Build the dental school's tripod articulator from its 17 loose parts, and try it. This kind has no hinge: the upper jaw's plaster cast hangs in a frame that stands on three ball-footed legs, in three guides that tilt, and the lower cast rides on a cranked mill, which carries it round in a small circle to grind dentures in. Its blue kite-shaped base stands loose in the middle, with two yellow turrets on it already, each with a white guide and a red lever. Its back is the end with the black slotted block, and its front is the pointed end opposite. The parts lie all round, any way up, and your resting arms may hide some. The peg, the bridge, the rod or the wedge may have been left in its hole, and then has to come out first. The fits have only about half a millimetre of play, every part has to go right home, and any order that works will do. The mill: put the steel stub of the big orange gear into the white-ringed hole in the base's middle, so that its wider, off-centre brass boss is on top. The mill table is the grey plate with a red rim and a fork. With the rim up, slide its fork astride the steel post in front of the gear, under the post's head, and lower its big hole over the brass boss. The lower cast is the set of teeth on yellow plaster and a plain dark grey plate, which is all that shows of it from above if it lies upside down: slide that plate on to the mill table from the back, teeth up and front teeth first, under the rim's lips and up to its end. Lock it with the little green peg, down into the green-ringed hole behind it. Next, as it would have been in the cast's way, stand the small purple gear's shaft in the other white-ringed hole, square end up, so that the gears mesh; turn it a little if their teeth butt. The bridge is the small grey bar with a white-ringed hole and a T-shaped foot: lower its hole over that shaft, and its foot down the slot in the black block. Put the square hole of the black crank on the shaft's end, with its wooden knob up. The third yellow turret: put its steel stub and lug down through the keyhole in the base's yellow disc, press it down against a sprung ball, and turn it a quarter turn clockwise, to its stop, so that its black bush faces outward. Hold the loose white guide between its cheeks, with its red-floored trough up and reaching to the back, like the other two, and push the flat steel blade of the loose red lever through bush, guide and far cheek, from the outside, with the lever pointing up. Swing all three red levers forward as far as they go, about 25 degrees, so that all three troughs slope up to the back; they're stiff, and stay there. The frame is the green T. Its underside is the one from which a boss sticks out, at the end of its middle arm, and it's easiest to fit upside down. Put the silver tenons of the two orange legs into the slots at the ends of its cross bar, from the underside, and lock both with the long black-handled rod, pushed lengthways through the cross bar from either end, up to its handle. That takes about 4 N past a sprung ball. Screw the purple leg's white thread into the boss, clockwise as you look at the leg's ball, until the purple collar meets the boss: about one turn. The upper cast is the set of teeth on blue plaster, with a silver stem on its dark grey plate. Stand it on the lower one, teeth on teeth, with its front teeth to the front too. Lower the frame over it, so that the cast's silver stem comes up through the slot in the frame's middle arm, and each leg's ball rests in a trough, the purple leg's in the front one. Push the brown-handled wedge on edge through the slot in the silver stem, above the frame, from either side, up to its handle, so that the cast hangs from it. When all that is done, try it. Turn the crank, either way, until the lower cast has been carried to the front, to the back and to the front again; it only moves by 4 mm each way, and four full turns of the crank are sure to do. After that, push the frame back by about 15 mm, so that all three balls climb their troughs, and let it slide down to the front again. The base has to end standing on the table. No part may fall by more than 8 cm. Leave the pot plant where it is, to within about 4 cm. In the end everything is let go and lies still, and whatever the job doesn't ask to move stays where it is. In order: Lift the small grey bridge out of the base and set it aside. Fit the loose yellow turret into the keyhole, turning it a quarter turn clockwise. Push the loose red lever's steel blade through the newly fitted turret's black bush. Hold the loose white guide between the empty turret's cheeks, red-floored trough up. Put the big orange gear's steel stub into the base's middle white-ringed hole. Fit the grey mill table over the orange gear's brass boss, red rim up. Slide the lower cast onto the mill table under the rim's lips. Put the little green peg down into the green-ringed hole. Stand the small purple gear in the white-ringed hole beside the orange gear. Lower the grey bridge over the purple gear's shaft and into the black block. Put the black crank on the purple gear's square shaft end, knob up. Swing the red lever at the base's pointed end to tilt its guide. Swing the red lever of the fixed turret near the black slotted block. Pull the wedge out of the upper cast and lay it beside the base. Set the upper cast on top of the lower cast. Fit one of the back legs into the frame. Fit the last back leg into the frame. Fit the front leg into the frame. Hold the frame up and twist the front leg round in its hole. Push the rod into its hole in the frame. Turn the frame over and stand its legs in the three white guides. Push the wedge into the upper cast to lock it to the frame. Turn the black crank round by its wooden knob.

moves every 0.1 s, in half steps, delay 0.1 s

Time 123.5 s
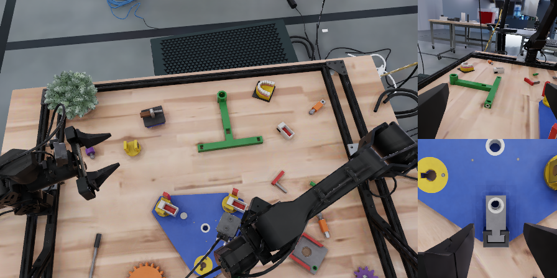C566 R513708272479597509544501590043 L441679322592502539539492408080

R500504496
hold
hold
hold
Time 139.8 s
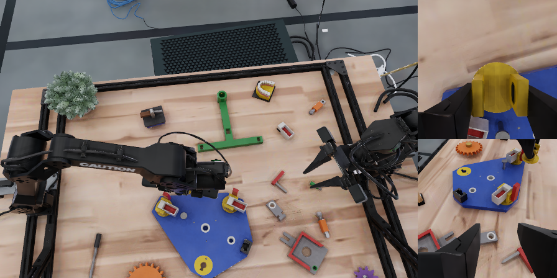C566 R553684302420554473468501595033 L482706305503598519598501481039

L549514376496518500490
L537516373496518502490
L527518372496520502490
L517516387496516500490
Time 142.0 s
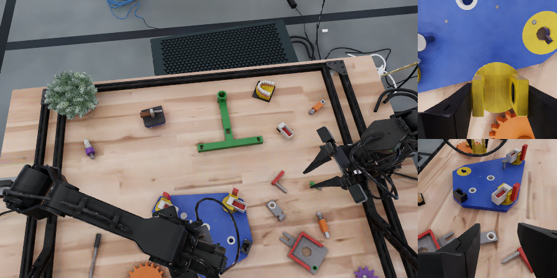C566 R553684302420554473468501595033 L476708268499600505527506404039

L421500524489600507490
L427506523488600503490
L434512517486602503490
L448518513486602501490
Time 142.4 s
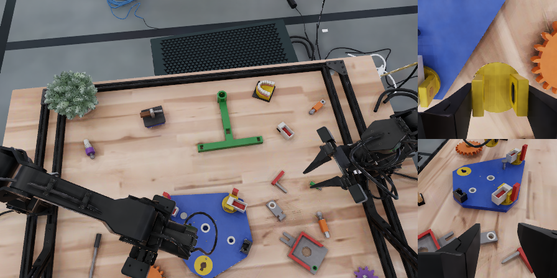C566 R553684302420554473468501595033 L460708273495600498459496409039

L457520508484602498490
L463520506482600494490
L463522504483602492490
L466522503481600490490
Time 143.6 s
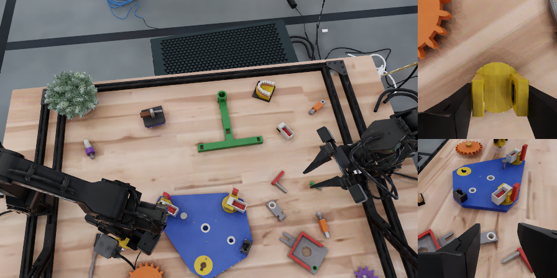C566 R553684302420554473468501595033 L442717276488597479410499544039

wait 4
L500504500
L500508500
L498508500
L500508500
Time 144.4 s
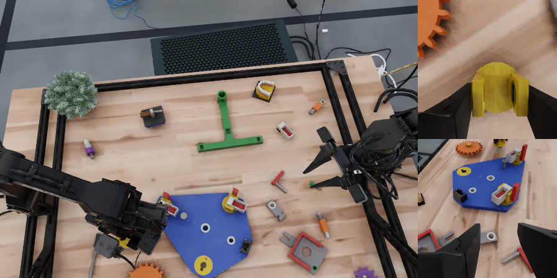C566 R553684302420554473468501595033 L442717276488597479410499544039

L500508500
L498508500
L498508500
L498510500
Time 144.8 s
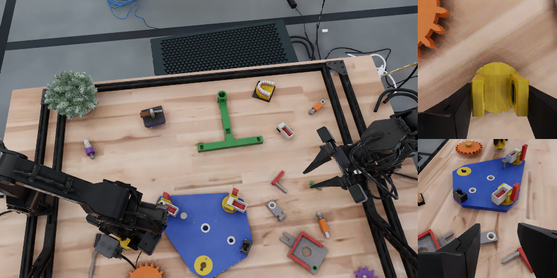C566 R553684302420554473468501595033 L442719276488597479410499544039

L498508500
L500500500
hold
hold
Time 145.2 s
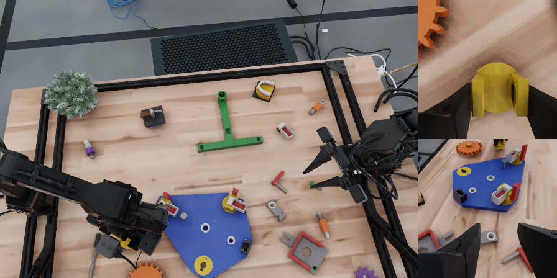C566 R553684302420554473468501595033 L442719276488597479410499544039

hold
hold
L500502500500500500514
L500502500500500500510
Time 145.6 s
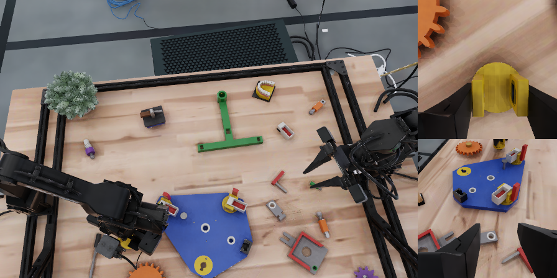C566 R553684302420554473468501595033 L442719276488597479410499544040

L500502500500500500507
hold
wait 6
L500492502
L500486504
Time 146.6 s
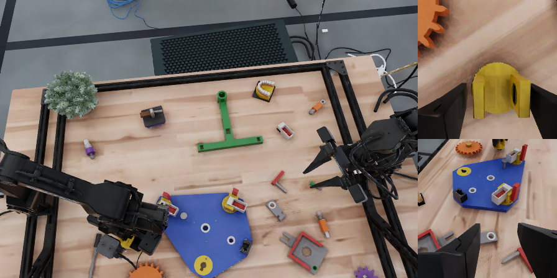C566 R553684302420554473468501595033 L442720276489597479410499544048

L503472506502496500500
L503464508502492502500
L503462506506476505509
L501466506511460507509
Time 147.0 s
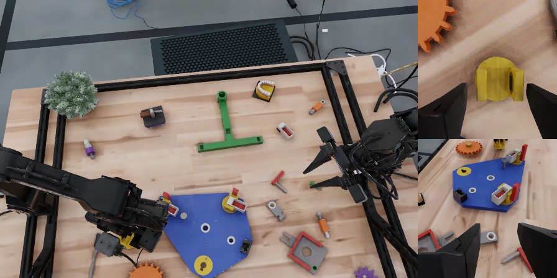C566 R553684302420554473468501595033 L443714277489597479408498540050

L500478502517438510506
L496488500521422512500
L496496498523410510500
L496498496523406506500
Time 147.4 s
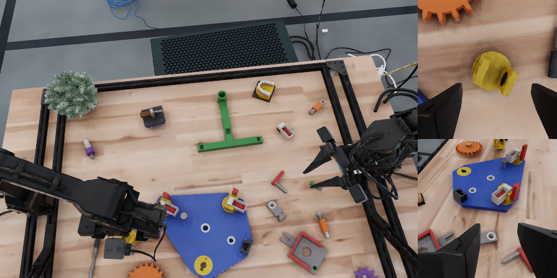C566 R553684302420554473468501595033 L442710277489599487401489495057

L494500497522406504500
L496500496522406500500
L496498496520404498500
L496498496519404496500
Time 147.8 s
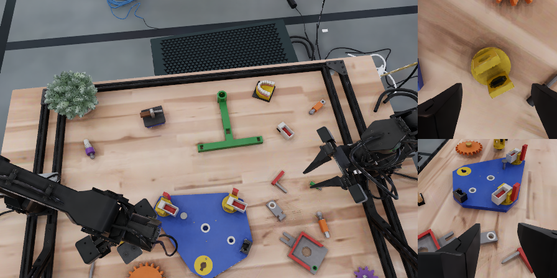C566 R553684302420554473468501595033 L442710276493600498425493434057

L498496496517404492500
L498496496517404490500
L498496496516406485500
L501494494514406483500
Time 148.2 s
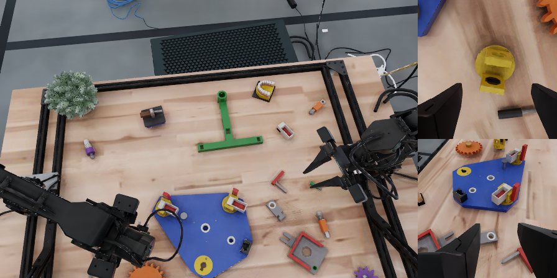C566 R553684302420554473468501595033 L442709275497600508482507402057

L498494496510404481500
L501494494508406477500
L501494494507406475500
L501492494505408474500
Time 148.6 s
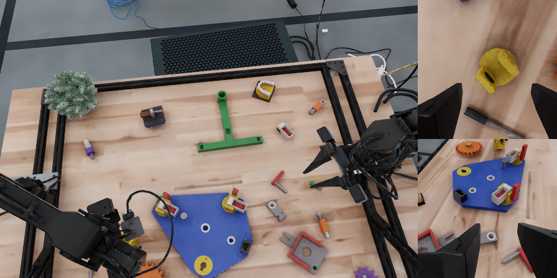C566 R553684302420554473468501595033 L442708274504599517547513413057

L501492494502418476500
L501494494500430476500
L500496498500452482500
L500496498499468488500
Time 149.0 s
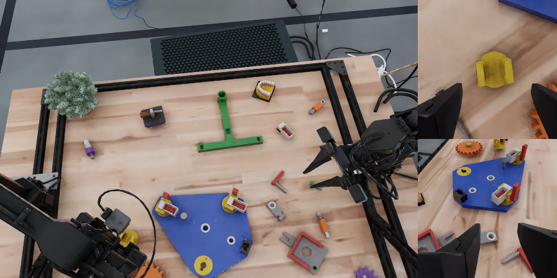C566 R553684302420554473468501595033 L442707273510597523586503450057

L500498498501486494500
hold
hold
hold
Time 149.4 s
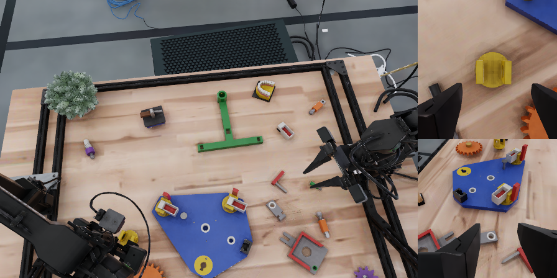C566 R553684302420554473468501595033 L443706273512596524591499458057

hold
L500500502500510504500
L500502502499520508500
L498504504500544516500
L499504506500562522500
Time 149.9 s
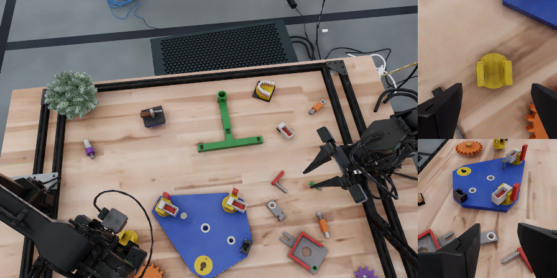C566 R553684302420554473468501595033 L442707273510597523586503449057

L499504506497582528500
L499504506495594530500
L497504506493600527500
L497504506491600525500
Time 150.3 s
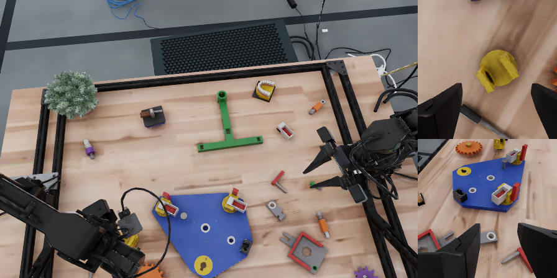C566 R553684302420554473468501595033 L442707274503599516543513411057

L500502504488600521500
L502502504484600518500
L502502504482600514500
L502500504481600512500
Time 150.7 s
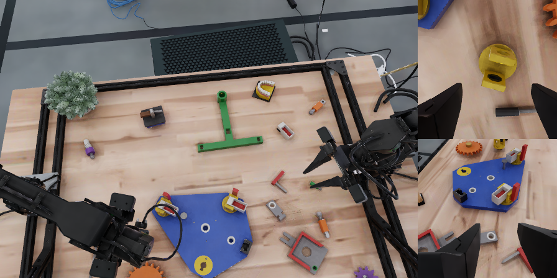C566 R553684302420554473468501595033 L442708275496600507474505404057

L502500502479600508500
L502498504479600506500
L504498504478600500500
L504498504476600498500
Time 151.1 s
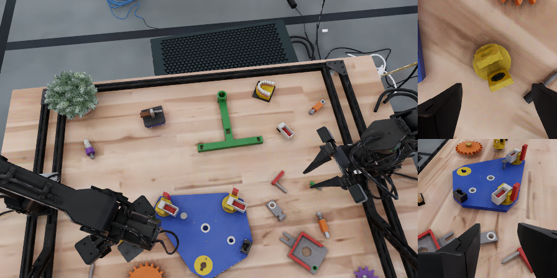C566 R553684302420554473468501595033 L442708276491600496418490443057

L504498504475598493500
L504494502473598491500
L504496502475586489500
L504496502479576488500
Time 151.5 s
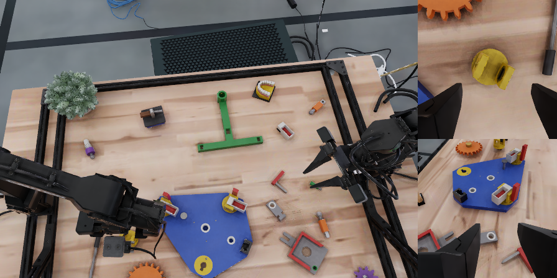C566 R553684302420554473468501595033 L443707278489598484401490509057

L504498500485552490500
L502498500489536493500
L502498500494516497500
hold
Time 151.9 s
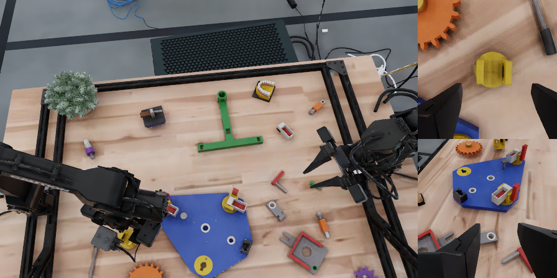C566 R553684302420554473468501595033 L443707278488597478409498542057

hold
hold
hold
L498506498
L498512498
